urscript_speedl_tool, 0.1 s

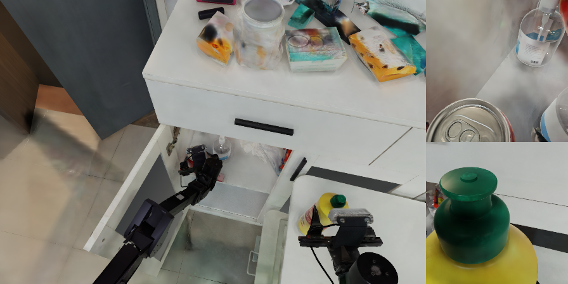R 266 628 182, 2 32 95, 100 -1 -1, 61. L -70 978 508, -24 46 86, 96 0 27, 78. Camera 788, 0 86 51, 100 0 0

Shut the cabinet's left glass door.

speedl(in_tool([0.071, -0.001, -0.033, 0.00, 0.00, 0.00]), a=5) # right
rq_move(124) # right
speedl(in_tool([-0.021, -0.027, -0.106, 0.02, -0.08, 0.07]), a=5) # left
rq_move(29) # left
